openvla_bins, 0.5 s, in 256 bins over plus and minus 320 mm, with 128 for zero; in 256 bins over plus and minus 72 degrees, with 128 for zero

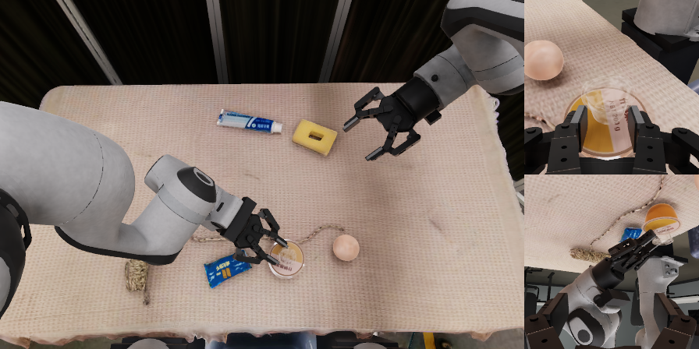R 201 -68 660, -74 59 31, 50 80 -32, 69. L 33 178 740, 75 58 30, -50 81 -31, 33. Camera 828, -1 -37 -93

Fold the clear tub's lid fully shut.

128 128 128 128 128 128 255 128 128 129 128 128 128 174
